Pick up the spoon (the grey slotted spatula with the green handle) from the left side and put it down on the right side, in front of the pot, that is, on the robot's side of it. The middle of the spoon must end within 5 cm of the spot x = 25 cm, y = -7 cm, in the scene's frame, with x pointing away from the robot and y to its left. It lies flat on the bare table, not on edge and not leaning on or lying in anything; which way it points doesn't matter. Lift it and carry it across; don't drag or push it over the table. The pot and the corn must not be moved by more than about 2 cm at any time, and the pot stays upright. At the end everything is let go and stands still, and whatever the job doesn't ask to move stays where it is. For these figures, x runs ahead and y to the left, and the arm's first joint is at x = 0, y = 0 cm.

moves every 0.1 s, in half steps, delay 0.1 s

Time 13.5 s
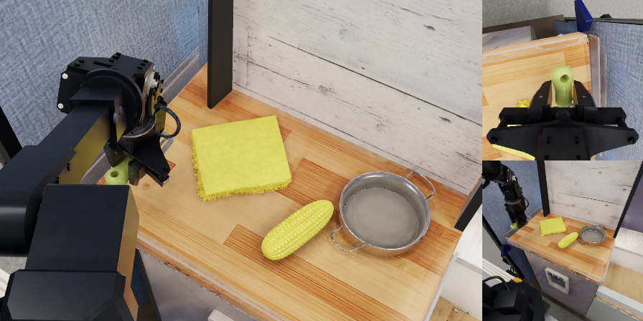C555 R474628339483598513426479564020

R538496475498508502490
R536498475498510502490
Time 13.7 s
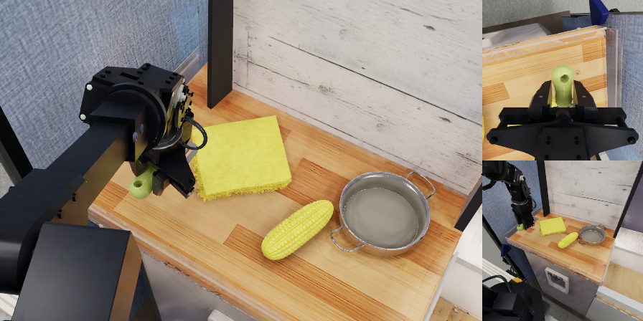C555 R480627336484598514428479566020

R550498467500508500490
R563498460500512502490
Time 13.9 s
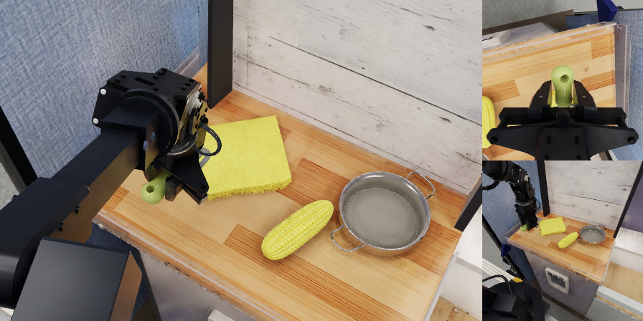C555 R485627334485598514429480567020

R542498471498510502490
R542502471498512502490
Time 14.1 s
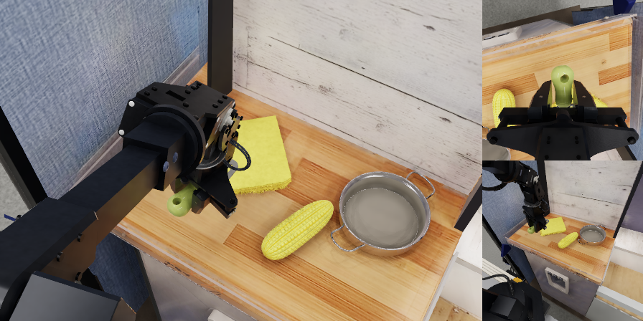C555 R491626330486598514431480570020

R550504467500510502490
R561504460500514502490
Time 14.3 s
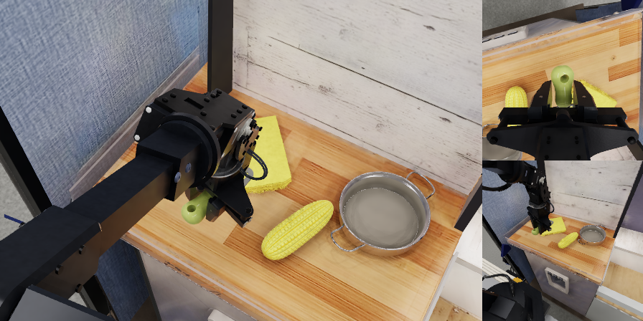C555 R495626327486598514432480571020

R542502471500510502490
R540506471498510502490
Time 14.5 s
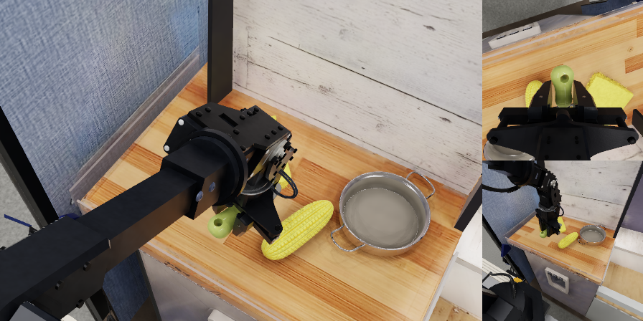C555 R502627324487598515435480574020

R550508467500510502490
R559512460500514504490
